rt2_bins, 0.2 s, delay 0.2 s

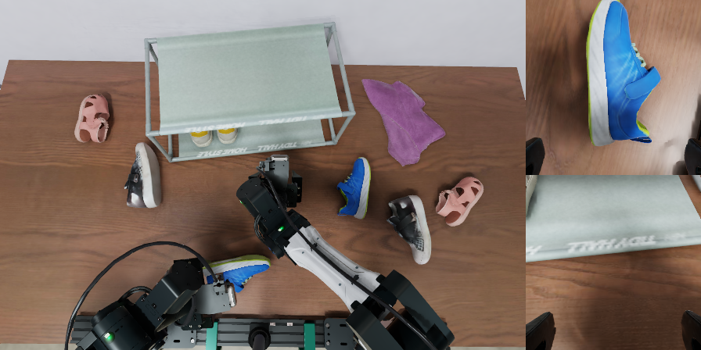R 376 -32 87, 78 -6 -62, -2 -100 7, 79. L 114 113 133, 24 -40 -89, -97 -20 -17, 89. Camera 150 6 848, 28 -1 -96, 2 -100 1

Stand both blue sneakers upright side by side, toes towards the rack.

0 118 87 145 124 150 119 10 128 129 127 129 128 129 4
